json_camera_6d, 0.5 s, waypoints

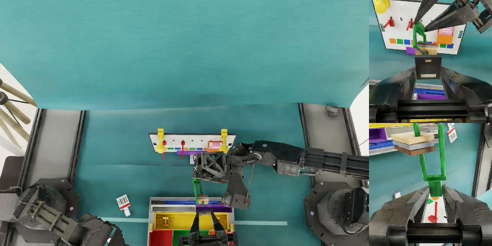R 41 149 846, -63 40 67, -78 -30 -55, 16. L 56 250 820, -4 -79 62, 99 -9 -5, 29. Camera 1031, -2 -42 -91
{"right": {"position": [0.041, 0.149, 0.846], "rotation": [0.016, 0.865, -0.501, -0.779, -0.303, -0.548], "gripper": 0.016}, "left": {"position": [0.056, 0.250, 0.820], "rotation": [-0.094, -0.611, -0.786, 0.995, -0.091, -0.049], "gripper": 0.029}}

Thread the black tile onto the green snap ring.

{"right": {"position": [0.041, 0.149, 0.846], "rotation": [0.016, 0.865, -0.501, -0.779, -0.303, -0.549], "gripper": 0.000}, "left": {"position": [0.056, 0.253, 0.828], "rotation": [-0.071, -0.610, -0.789, 0.996, -0.083, -0.026], "gripper": 0.018}}
